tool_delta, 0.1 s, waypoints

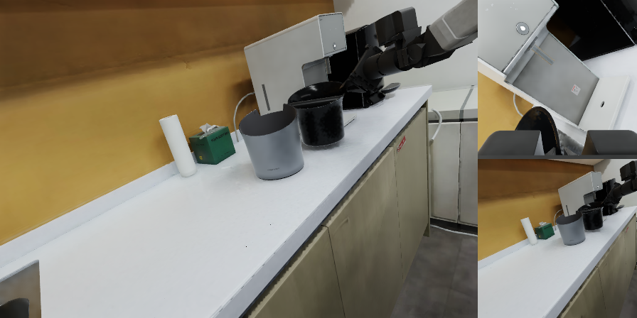R 291 116 719, -15 14 98, 67 74 0, 9. Camera 279, -9 32 94, 96 28 0

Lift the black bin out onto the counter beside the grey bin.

R489515500498498499491
